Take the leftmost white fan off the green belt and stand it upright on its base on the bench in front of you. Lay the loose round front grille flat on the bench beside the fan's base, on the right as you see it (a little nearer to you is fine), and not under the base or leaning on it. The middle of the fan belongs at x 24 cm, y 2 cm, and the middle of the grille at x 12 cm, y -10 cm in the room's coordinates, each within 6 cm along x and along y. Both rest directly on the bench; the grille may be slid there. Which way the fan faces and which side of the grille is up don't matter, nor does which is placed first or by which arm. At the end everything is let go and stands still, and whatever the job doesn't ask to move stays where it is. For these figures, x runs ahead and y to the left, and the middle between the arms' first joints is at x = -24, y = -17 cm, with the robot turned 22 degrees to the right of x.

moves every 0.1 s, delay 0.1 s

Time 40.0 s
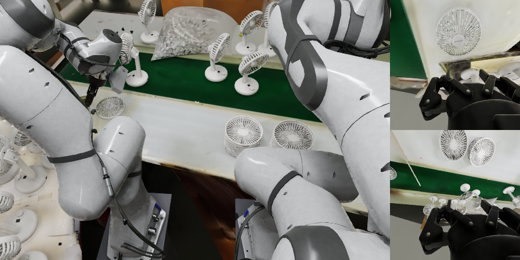C553 R570618398503588548400499508089e543574250 L378696437446584500499499400089e408562349

L495507509502497502500
L495506508501497502500
L495504508501497502500
L496501508501498503500
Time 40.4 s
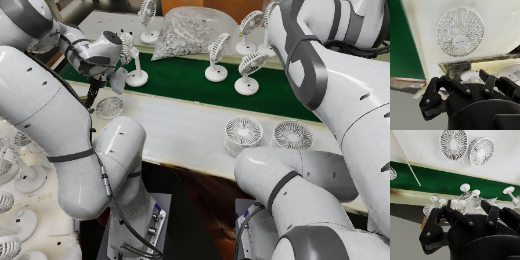C553 R570618398503588548400499508089e543574250 L378698438446584498501499400089e407564351

L496499508502499503500e503502507
L497498507502499503500
L497497507502499502500
L498496506
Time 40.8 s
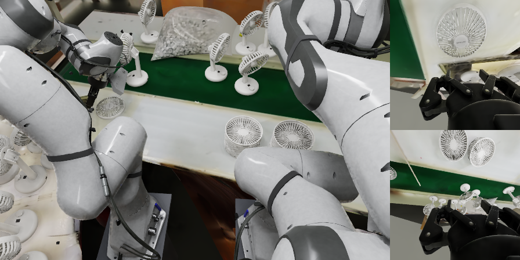C553 R570618398503588548400499508089e543574250 L378699438445584498502499400089e406564352

L497497504
L498498501
hold
hold
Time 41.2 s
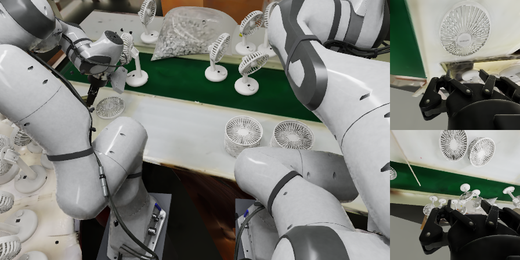C553 R570618398503588548400499508089e543574250 L377698440444583499503500400089e407565353

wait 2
L499507500
L497516502
L496527503
L497535505
